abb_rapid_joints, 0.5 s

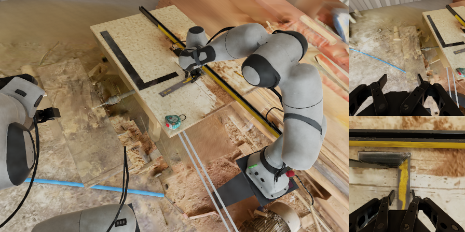R joints 32 37 -21 -107 11 139 78, 617 -274 36, -3 -11 -99, -96 -29 6, 51. L joints -10 -67 19 -161 20 122 -5, 344 449 397, 47 1 -88, -1 -100 -1, 88. Camera -75 253 992, 43 -30 -85, -39 -91 12
T_ROB_R: MoveAbsJ [31.6,37.2,-20.7,-106.8,10.7,139.0,78.4], vmax, fine, tool0;
T_ROB_R: g_MoveTo 51.3;
T_ROB_L: MoveAbsJ [-10.3,-67.5,18.6,-161.0,20.5,122.5,-5.4], vmax, fine, tool0;
T_ROB_L: g_MoveTo 87.8;

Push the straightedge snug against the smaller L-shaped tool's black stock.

T_ROB_R: MoveAbsJ [32.4,37.2,-22.3,-107.4,10.5,139.4,79.4], vmax, fine, tool0;
T_ROB_R: g_MoveTo 60.4;
T_ROB_L: g_MoveTo 88.4;
